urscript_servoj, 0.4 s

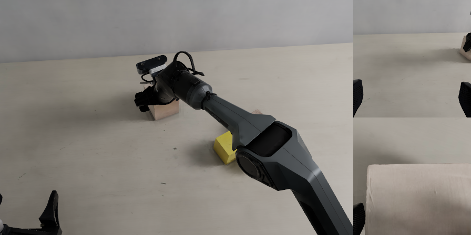R joints 38 148 -130 -10 51 20, 504 40 53, 43 16 -89, 36 -93 1, 100. L joints -6 0 1 4 20 -1, 176 296 187, 96 -2 -27, -3 -100 -3, 100. Camera 0 23 710, 55 -3 -84, -6 -100 0
servoj([0.6653, 2.5885, -2.2728, -0.1757, 0.8863, 0.3441]) # right
rq_move(0) # right
servoj([-0.1080, 0.0053, 0.0229, 0.0721, 0.3521, -0.0250]) # left
rq_move(0) # left

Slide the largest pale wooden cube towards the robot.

servoj([0.6537, 2.5928, -2.2873, -0.1596, 0.8856, 0.3212]) # right
rq_move(60) # right
